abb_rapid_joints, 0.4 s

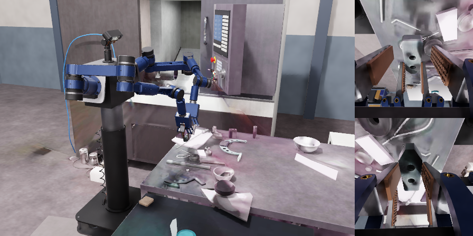R joints 2 72 -77 -73 -52 -23, 440 17 121, -1 41 -91, -100 -1 1, 30. L joints 3 56 -78 66 -53 42, 439 65 127, 0 -42 -91, 100 0 0, 53. Camera 981 -1614 866, -32 88 -34, 94 34 0
T_ROB_R: MoveAbsJ [2.0,71.7,-76.7,-72.8,-51.7,-23.0], vmax, fine, tool0;
T_ROB_R: g_MoveTo 29.8;
T_ROB_L: MoveAbsJ [3.3,56.0,-77.7,65.7,-52.9,41.8], vmax, fine, tool0;
T_ROB_L: g_MoveTo 53.2;

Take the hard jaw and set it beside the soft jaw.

T_ROB_R: g_MoveTo 0.0;
T_ROB_L: MoveAbsJ [4.0,57.0,-77.1,66.2,-52.4,41.7], vmax, fine, tool0;
T_ROB_L: g_MoveTo 55.2;
